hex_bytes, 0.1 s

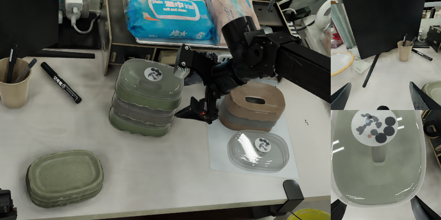R 184 671 587, -57 82 10, 15 -1 99, 87. L -195 629 319, -29 13 95, 96 4 29, 88. Camera 772, 17 76 62, 98 -21 0

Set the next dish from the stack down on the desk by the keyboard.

80D80D8188128007E3002800800800800800800000
